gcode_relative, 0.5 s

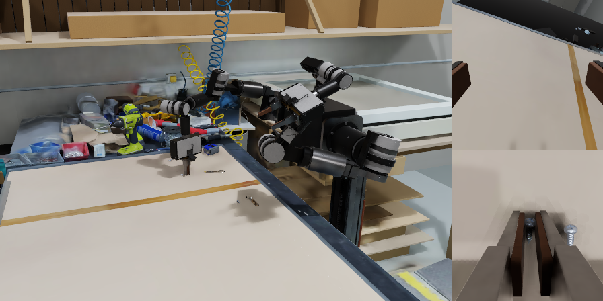R 591 -99 11, -1 1 -100, 92 40 0, 6. L 462 442 388, 93 1 -36, 12 -95 30, 74. Camera 1035 1612 757, -32 -88 -34, -94 35 0

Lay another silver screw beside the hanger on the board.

T1 G91 G1 X-12.2 Y27.7 Z33.2 A6.0 B1.2 C-3.2 S0.0
